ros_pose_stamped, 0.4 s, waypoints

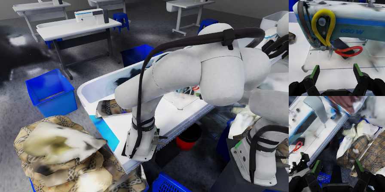R 348 -335 377, 45 0 -89, 0 -100 0, 86. L 334 -37 113, 62 62 -48, 74 -67 9, 86. Camera -525 168 739, 75 15 -64, 20 -98 0
right_pose: {position: {x: 0.3476, y: -0.3348, z: 0.3774}, orientation: {x: -0.972, y: 0.002, z: -0.233, w: 0.000}}
right_gripper: {position: 0.0856}
left_pose: {position: {x: 0.3335, y: -0.0369, z: 0.1135}, orientation: {x: -0.775, y: -0.372, z: -0.482, w: 0.170}}
left_gripper: {position: 0.0856}

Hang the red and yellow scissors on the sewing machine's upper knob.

left_pose: {position: {x: 0.3328, y: -0.0388, z: 0.1135}, orientation: {x: -0.772, y: -0.372, z: -0.486, w: 0.170}}
